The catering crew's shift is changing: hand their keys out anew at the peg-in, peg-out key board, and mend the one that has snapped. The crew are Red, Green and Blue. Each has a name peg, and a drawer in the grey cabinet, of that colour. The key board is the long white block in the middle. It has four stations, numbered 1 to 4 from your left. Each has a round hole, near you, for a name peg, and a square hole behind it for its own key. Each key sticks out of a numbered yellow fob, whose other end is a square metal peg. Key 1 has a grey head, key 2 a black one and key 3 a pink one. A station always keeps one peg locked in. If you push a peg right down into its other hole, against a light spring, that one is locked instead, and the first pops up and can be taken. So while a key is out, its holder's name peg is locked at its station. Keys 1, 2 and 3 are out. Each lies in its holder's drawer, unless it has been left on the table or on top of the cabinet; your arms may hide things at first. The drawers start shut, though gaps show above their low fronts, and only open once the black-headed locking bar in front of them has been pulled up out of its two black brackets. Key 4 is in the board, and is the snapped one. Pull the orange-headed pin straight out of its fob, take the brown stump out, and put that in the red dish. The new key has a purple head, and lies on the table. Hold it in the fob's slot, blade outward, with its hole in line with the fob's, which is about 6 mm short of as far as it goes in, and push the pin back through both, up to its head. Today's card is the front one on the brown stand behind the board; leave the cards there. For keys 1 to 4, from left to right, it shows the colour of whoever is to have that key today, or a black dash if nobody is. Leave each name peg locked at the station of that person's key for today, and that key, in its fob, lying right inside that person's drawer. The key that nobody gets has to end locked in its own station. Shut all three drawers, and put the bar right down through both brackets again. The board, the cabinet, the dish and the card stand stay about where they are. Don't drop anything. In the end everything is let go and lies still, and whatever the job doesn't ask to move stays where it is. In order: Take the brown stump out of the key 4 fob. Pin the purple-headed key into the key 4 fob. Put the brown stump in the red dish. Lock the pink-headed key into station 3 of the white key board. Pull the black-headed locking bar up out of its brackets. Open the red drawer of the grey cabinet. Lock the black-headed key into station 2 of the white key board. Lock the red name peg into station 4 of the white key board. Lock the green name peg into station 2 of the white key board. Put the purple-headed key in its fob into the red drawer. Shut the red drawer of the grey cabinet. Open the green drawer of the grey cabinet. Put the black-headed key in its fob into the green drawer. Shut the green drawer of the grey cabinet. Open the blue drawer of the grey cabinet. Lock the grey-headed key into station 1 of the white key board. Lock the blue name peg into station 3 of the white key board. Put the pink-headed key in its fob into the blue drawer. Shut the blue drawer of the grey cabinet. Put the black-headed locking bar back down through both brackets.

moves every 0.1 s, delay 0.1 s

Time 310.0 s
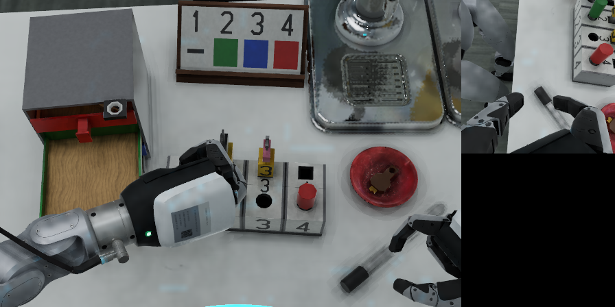C560 R548677316431572504497491600033e579625245 L492668346507566574600493496038e424629282

L508491524502502507500
L505491517502501504500
L502497513
L500501511
L501501511e504499507
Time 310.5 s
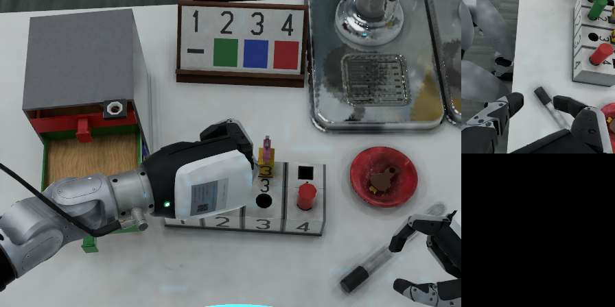C560 R548677316431572504497491600033e579625245 L495669353504567574600501493038e428630289

L501500510503500500500e504498507
L502498509503500499500
L502499509
L502497510503500498500
L501497509503500499500
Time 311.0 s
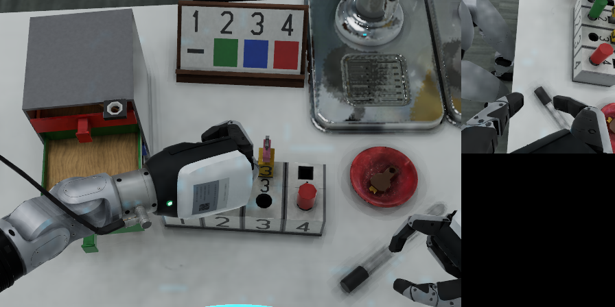C560 R548677316431572504497491600033e579625245 L495672354504567574600502493037e429631291

L501494507503500499500
L502491506503500499500
L502491506503500499500
L502491505503500499500
L502491505503500499500
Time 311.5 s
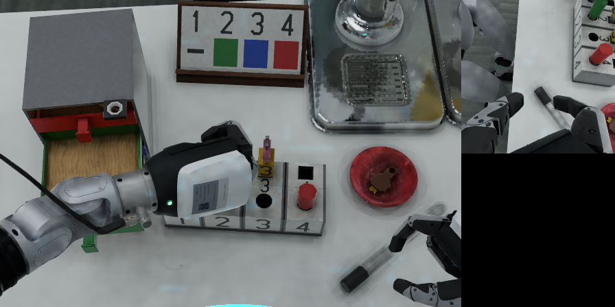C560 R548677316431572504497491600033e579625245 L495674355504567574600502493037e430632292

L502491505
L502492504
L501495503
L500497502
hold
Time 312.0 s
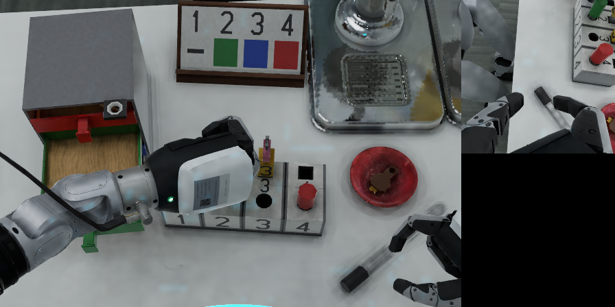C560 R548677316431572504497491600033e579625245 L496672356505566575600501493037e430632292

hold
hold
hold
L500506502
L500510505
L500512506
